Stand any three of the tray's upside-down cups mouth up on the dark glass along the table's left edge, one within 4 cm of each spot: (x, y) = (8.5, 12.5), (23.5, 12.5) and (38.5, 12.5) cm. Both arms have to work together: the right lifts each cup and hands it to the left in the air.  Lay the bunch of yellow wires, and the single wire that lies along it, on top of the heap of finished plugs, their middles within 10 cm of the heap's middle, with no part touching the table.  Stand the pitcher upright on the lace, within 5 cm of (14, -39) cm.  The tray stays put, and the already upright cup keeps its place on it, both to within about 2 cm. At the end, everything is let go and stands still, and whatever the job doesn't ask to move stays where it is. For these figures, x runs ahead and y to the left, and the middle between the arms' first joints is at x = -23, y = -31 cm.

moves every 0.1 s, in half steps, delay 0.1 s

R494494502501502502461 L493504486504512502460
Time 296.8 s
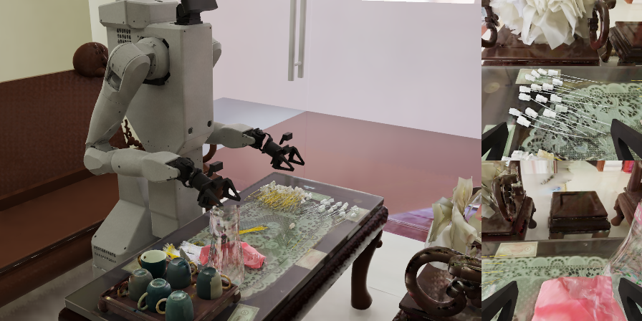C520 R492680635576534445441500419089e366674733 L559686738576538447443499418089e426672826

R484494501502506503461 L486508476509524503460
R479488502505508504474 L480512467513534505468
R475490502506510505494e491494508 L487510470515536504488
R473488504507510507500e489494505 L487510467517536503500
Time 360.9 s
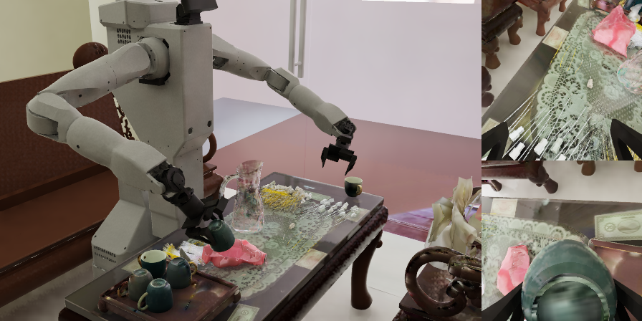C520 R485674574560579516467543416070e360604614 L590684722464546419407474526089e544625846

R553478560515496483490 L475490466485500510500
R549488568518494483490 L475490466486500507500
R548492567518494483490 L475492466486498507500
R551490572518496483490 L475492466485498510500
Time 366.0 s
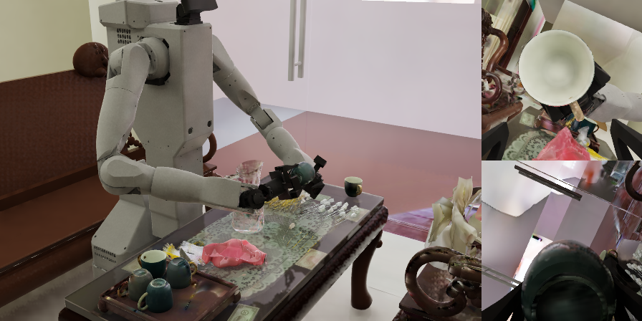C520 R552665663579484559536591477070e401657639 L553675675465463414424458549089e523663814

L501460463
L497452456
L492454457
L495458460
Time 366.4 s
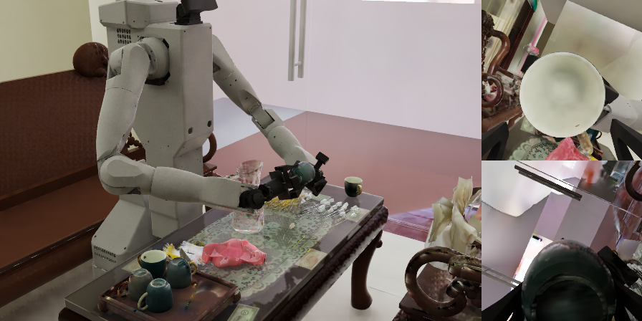C520 R552665663579484559536591477070e401657639 L554669669466463413423457548089e525662811

L495464467
L495470475
L494484485500502500460
L495494493500502500460
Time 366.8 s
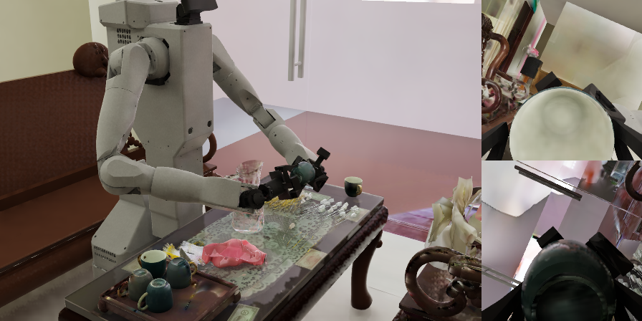C520 R552665663579484559536591477070e401657639 L553662664466463414423458548076e526662807

L496498498500500500460
L496498498500500500460
L499500498500500500460
L499500498500500500460
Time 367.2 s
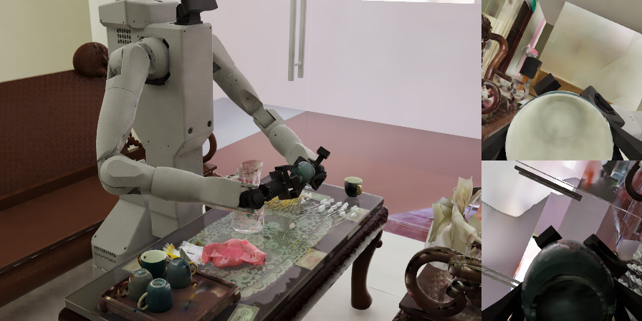C520 R552665663579484559536591477070e401657639 L553662664466463414423458549075e526662807

hold
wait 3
R500500500500500500521
R500500500500500500521
R500500500500500500520
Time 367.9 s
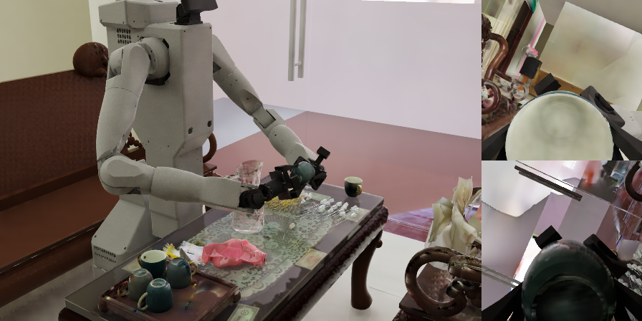C520 R551664663579483559536590477078e401657639 L553662663466464413423458548075e526662807

R502506499499500503505 L498496501
R502506499 L498496501
R502506499 L503494501
R500504500 L503496501
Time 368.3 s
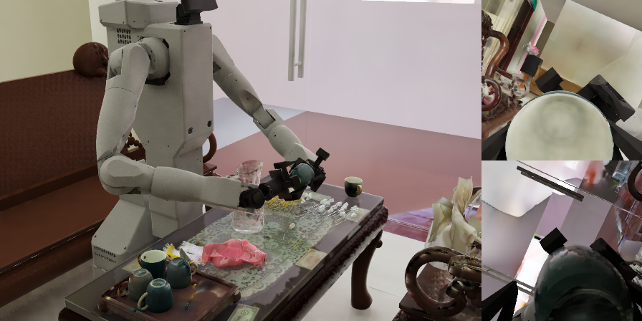C520 R551664663579483559537590478089e401657639 L553663663466464413423457548075e526662807

R485502479 L518496526502500499490
R472502456 L532498551
R471502454 L533500555
R466506443493502505500 L541512564510498493490
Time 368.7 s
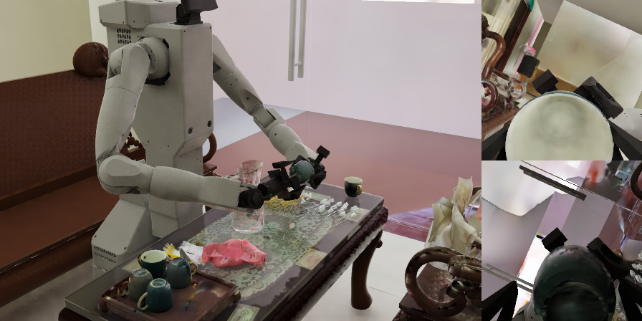C520 R550662660578482560537590478089e400656638 L554662667464463414424458550075e527661810

R458510446493502507500 L533520567515498490490
R454508447493502507500 L527516571517500489490
R449508447488502511500e450476481 L530520576520500486490
R447508451483502514500e448470480 L529524577526500485490e507468575
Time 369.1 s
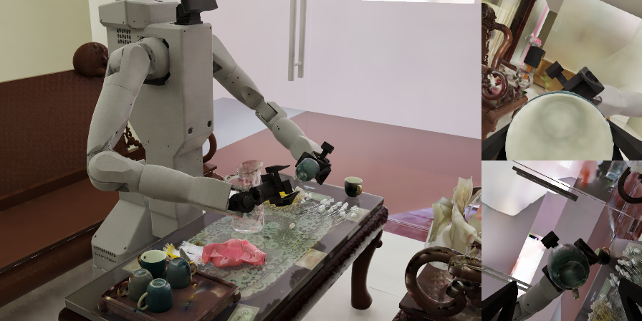C520 R542663650580488559534590474089e393651633 L560665679463473411422458546075e529656821

R450508459483502514500 L524522571525498483490e506468569
R449512465482502517500 L522522572523498484490
R447512466481504518500 L515532575526500485490
R451508471482502517500 L520526571526500485490
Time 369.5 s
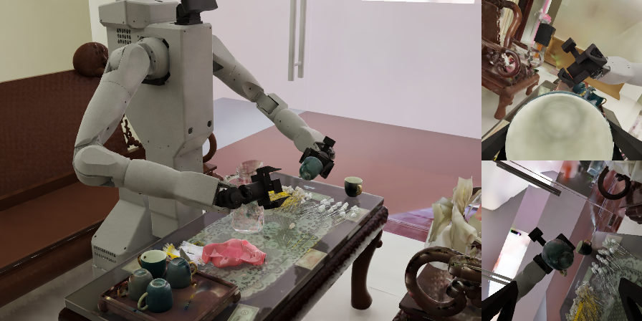C520 R534664642581502558524590463089e384645629 L564669692461491408417460539075e531650833

R452504465481502518500 L526522574525498483490
R452506465479504519500 L525520575525500483490
R453502469481502515500 L521520570523500484490
R450506466481502515500 L521524573526500485490
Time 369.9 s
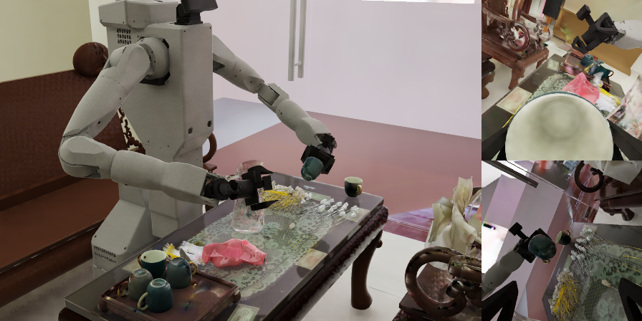C520 R525665636582518555514586451089e376636624 L568673705461510408413463533074e533641845

R449510465481504518500 L522524575526498485490e497458553
R450510469482502517500 L521522573523500484490e497460548
R447508466480502516500 L525520572523498484490
R447512461478504517500 L519530577528500484490
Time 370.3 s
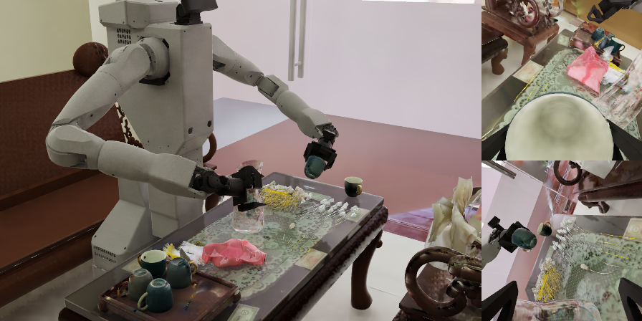C520 R517666629580533550504580441089e368627621 L572677718464528411409467527074e534633854

R447510466481502518500 L520522571526500485490
R445512462481502518500 L525518572525498483490
R444514461480504516500 L526520574525498483490
R445514462480504516500 L521520573523500484490
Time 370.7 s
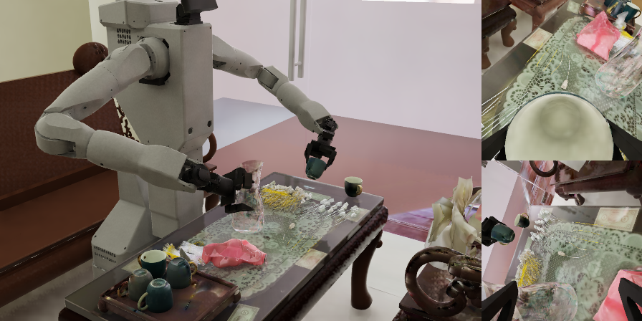C520 R507668623576548543494572431089e362617618 L575682731467546417406472522074e534624861

R441518460481504518500 L523522576526500485490
R440516458481502518500 L523522576528498484490
R443516459480502516500 L522520572523498484490
R442518457480502516500 L525518572523500484490e490464528
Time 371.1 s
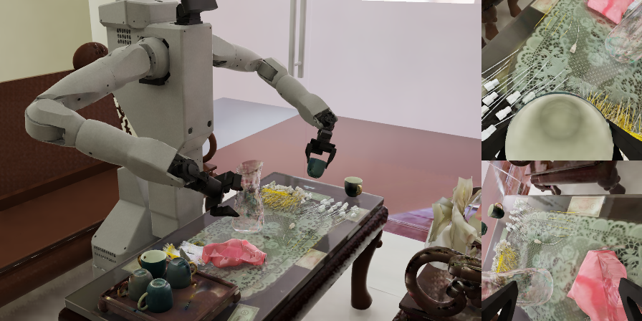C520 R497670615572561534485561422089e356607617 L578686744472562426404478518074e533616867

R439520460480502516500 L526522577525500483490e489466527
R442520462482504517500 L521520573526500485490
R441522460482504517500 L517524578526498485490
R441520460481502515500 L521524577526498485490
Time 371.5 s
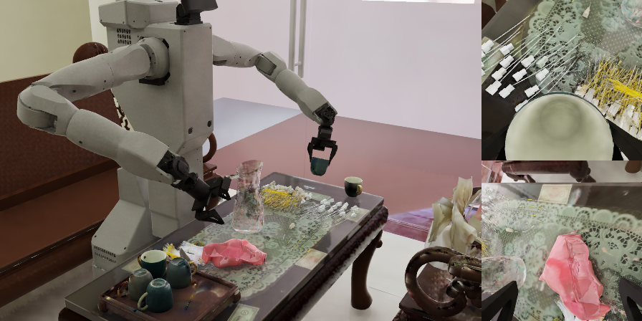C520 R487674607565572524477549416089e352597617 L582690757479575437402486516074e532609872

R444520463483502514500 L525518572523498484490
R441522460484504516500 L527522571525500483490
R440522458482504517500 L524530574525500483490
R442520462483502514500 L520532569521500485490
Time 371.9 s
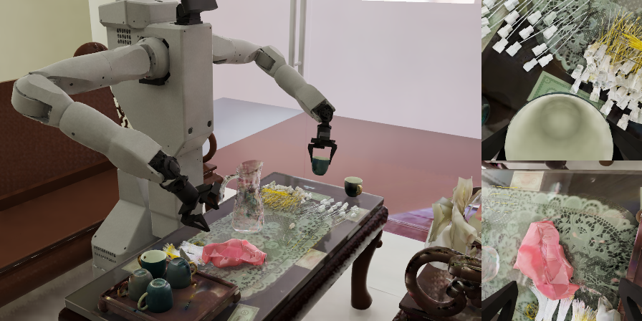C520 R475678599557581513471535411089e349588617 L586695771488587451401495514074e531603875

R441520460483502514500 L516544552517498489490
R439522457481502515500 L513558540513498491490
R445520462484502516500 L510558529510500493490
R445522462484502516500 L504560517
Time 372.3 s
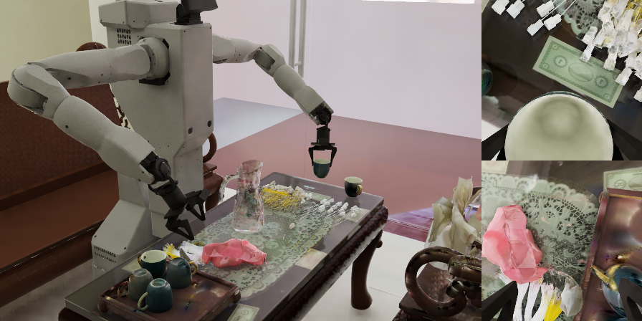C520 R466682592551586504467524408089e347582617 L589702779494591458401500513074e530603876

R444522461485502513500 L503560508
R444522463485504513500 L501554502
R462514473490502510500 L503534501
R474508479493500507500 L504518502
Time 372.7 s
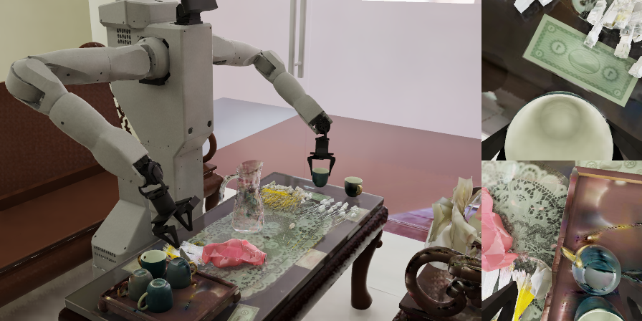C520 R456686586542590494464511407089e346578618 L588714780493591460401498514074e530609873

R475508481493502505500 L507512503
R472510480492502506500 L507510507
R472510480493502507500 L507510507
R477508484495500506500 L506510508
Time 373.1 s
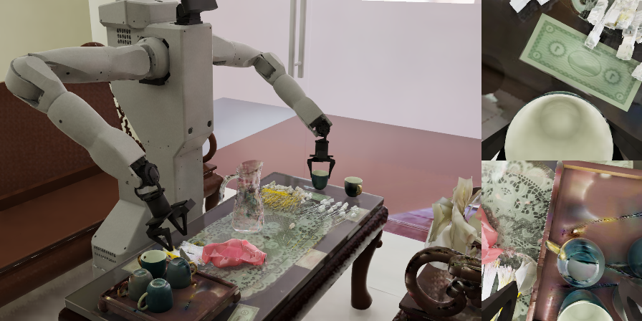C520 R452687583540591490463506407089e346577618 L588715780494591460401499513074e530611873

R481506486496500505500 L505510507
R481508486496502505500 L503508505
R483508485495502503500 L503510505
R482508488495500503500 L501510504
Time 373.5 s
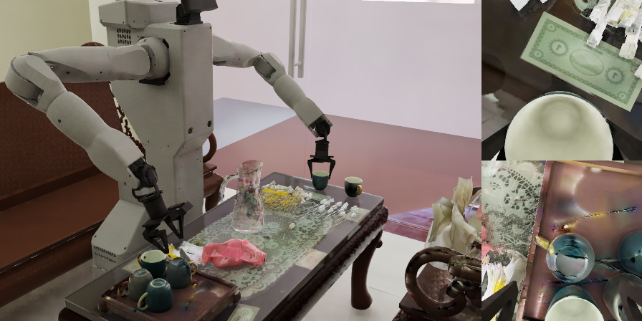C520 R450688581539592488463504407089e346576618 L588716780494591459401499514074e530611873

R484506491 L502510506
R490502492 L502508506e494510499
R494500495 L502508506
R495500496 L498510508
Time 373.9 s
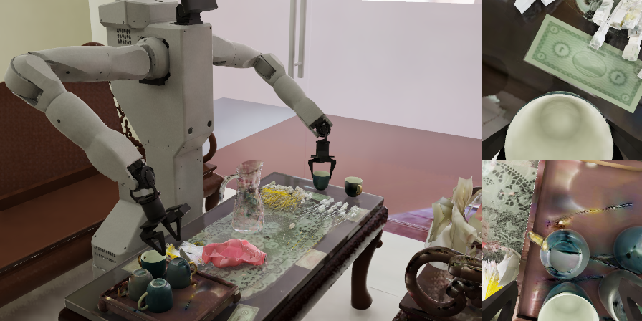C520 R449689580538592487463502407089e346576618 L589715779495591459401501514074e530612872

R495500496 L496512512
R496500498 L501506509
L502504506
L502504506
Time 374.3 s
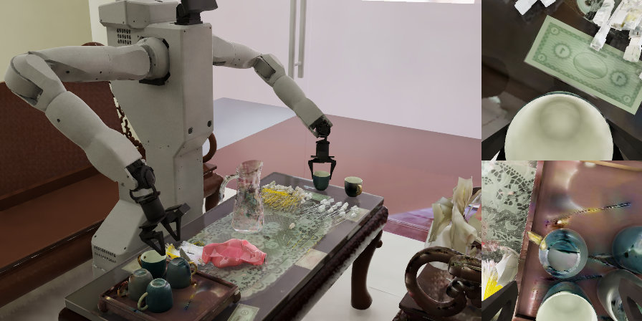C520 R448689580537592487463502407089e346575618 L589716779495591459401501514075e530613872

L502504506
L501502504
L499502503
L499502503
L499502503
R507524500498492501500 L499502503501500502516
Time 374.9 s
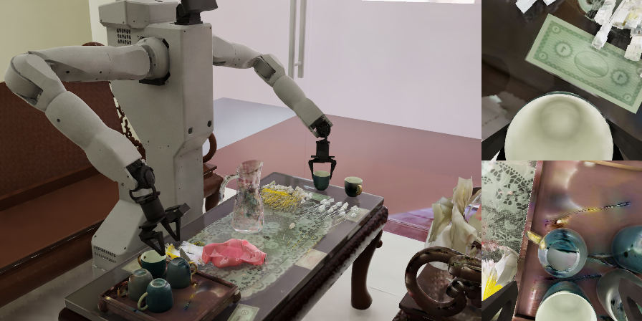C520 R448689580537592487463502407089e346577618 L590716779495591459401501514075e529613872

R510548500498486501500 L499502503501500502516
R514564503503488501500 L499502503500498500515
R519570514506492498500 L499496491
R520564511 L500470490
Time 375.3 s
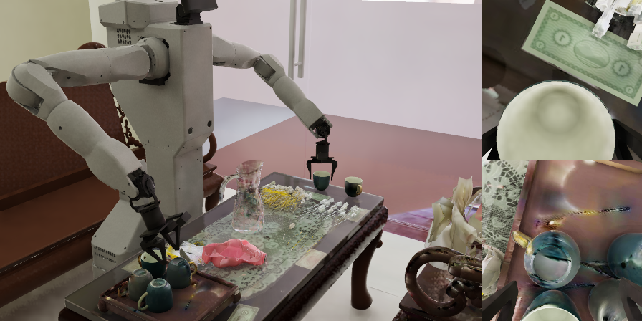C520 R449696578537592487470499405089e346583618 L589718781495592461401500513088e529613873

R519558504 L502448492
R516546501 L504428495
R514538503 L511420505
R509520506503500501460 L505420494497500502500
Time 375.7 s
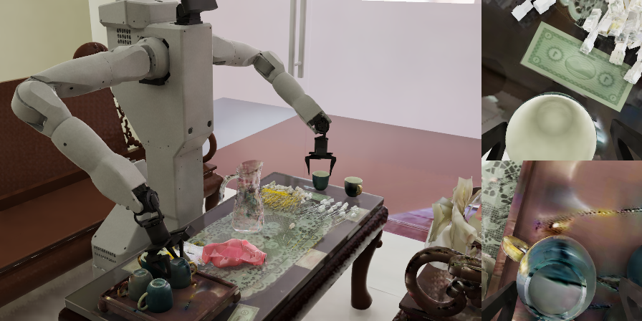C520 R451707578537592488471500404089e348594618 L587710779494591459401499513088e529609874

R505506504501500502460 L501422480492500503500
R506498501500500500460 L491438458486500507500
R506498501502500499460 L483454444481500511500
R512470497502500499460 L478470433476500514500
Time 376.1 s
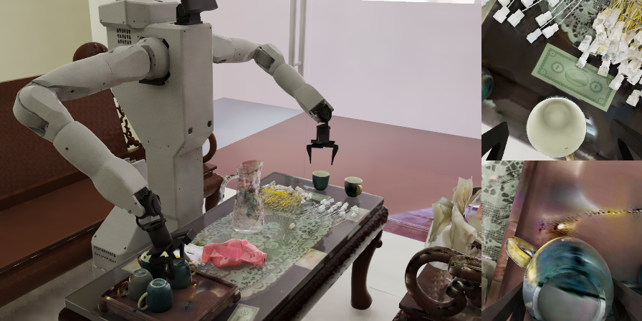C520 R452709579537592489471501404070e349597618 L587696775491589454401496513088e530602876

R520442491500500500460 L478478428474500515500
R520418486 L479482434477500513500
R521404485 L484484441481500511500
R512416489 L491482451481500508500
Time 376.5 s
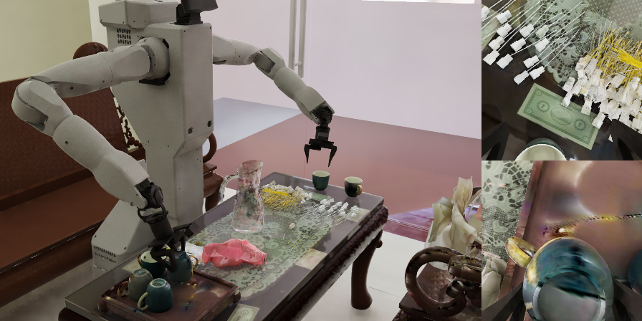C520 R454701578536593490471501404070e348593618 L582693763482580442402488514088e531607874

R506424498501500497490 L492480452481500508500
R511424505 L489482452482500510500
R512422507502498496490 L487484453484500508500e495536486
R534434518508498490490 L487484449482500510500e494540485
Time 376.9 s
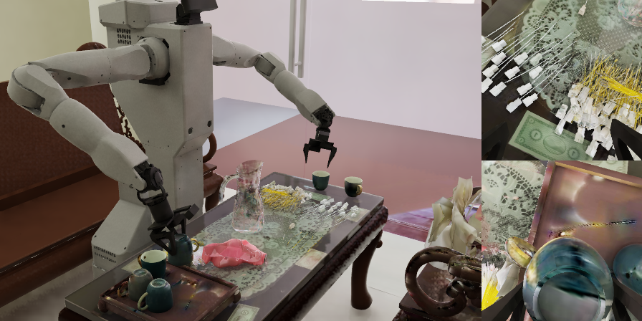C520 R454687579537593491470502405070e347583617 L580690755477571434403484516088e531612872

R550452534515498487490 L483486451482500510500
R555468545517498486490 L477496455483500511500
R563478556520496484490 L483490454483500511500
R563480556522496483490 L485488452483500511500
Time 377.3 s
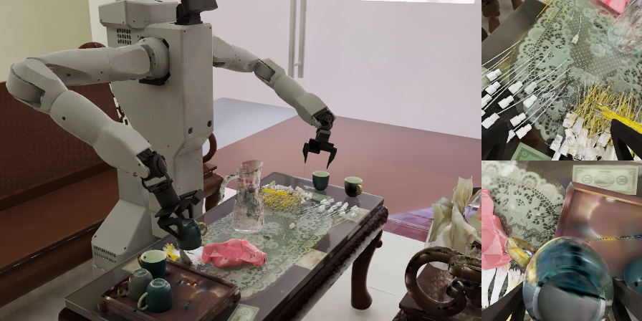C520 R462678585544590500472514405070e347581617 L576687745472561426404478519088e530619868

R564478551521498481490 L487486453482498510500
R564476551519498482490 L488484450481498508500
R565476553519498482490 L488484450482500510500
R566476554521496481490 L487488453482500510500
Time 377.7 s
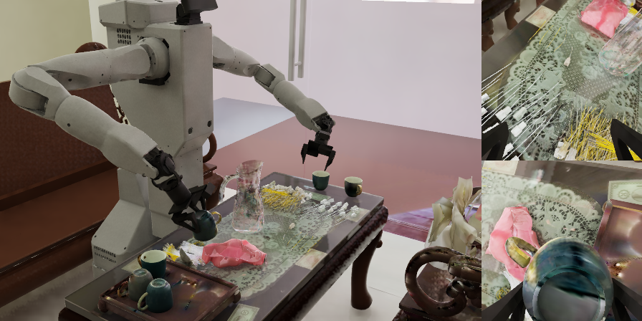C520 R472676593552585510474527407070e349586617 L574685737469552420405475520088e530624865

R567476556522496483490 L486486451482500510500
R566478554522498483490 L487486449482500510500
R565476553521498481490 L489486452482500510500e490546471
R565478553521498481490 L488484450482498510500e489546469
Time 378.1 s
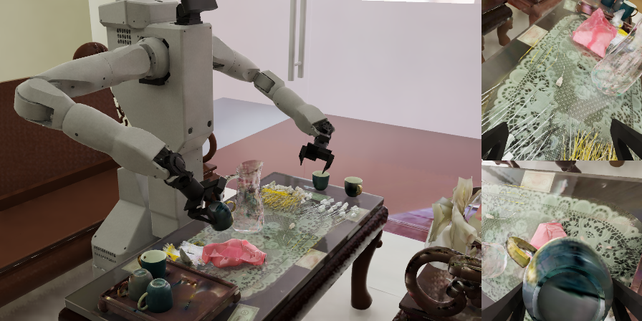C520 R484673604561576524480544412070e352596616 L570683728465540415408470524088e529632860

R565480553523498480490e519570506 L485486450481498511500
R565478553523496480490e523572509 L481494455483500511500
R564486558525496480490 L483496454483500511500
R557502563526498485490 L483490451482500510500
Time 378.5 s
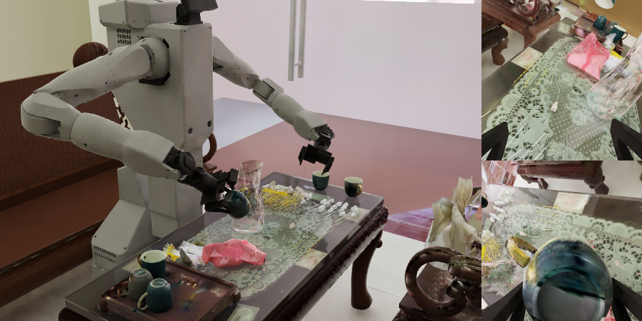C520 R495668611568565532487554417070e355605617 L568682720463529412409467527088e527639854

R561490560523498484490 L486488451482498510500
R563480554521496481490 L486488451482500510500
R568476553523496480490 L487488453481500511500
R565480550523498480490 L489488452482498510500
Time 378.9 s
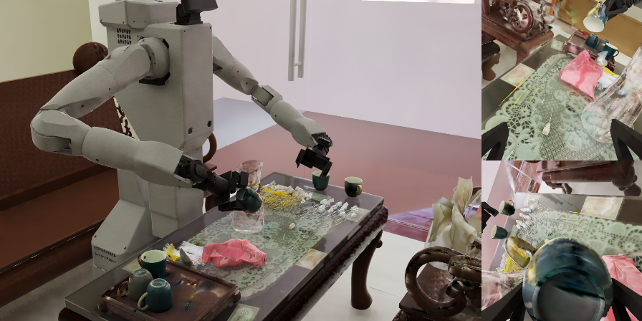C520 R505669623573554543494567426070e361618619 L565681712462517409412464531088e525646848

R563484554524498481490 L486488451483498511500
R563484556524498481490e542554512 L486488451482500510500
R563480554523498480490e545550513 L487488453482500510500
R565474550521498478490 L487488453482498510500e480540453
